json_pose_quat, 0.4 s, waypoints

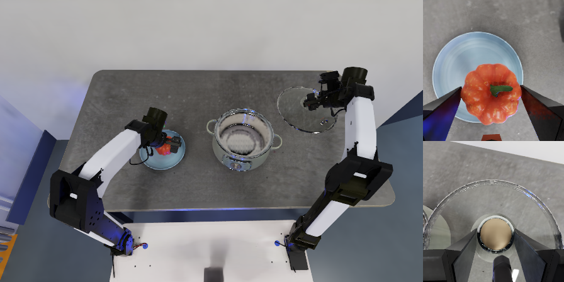R 467 -389 233, 60 16 -78, 24 -97 -1, 46. L 354 179 115, 36 -9 -93, -26 -97 -1, 76. Camera -82 18 876, 51 -3 -86, -2 -100 2
{"right": {"position": [0.467, -0.389, 0.233], "rotation": [0.044, -0.937, -0.112, -0.328], "gripper": 0.046}, "left": {"position": [0.354, 0.179, 0.115], "rotation": [0.018, 0.973, -0.130, 0.190], "gripper": 0.076}}

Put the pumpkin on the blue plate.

{"right": {"rotation": [0.044, -0.937, -0.113, -0.329], "gripper": 0.000}, "left": {"position": [0.355, 0.195, 0.107], "rotation": [0.020, 0.971, -0.126, 0.204], "gripper": 0.035}}
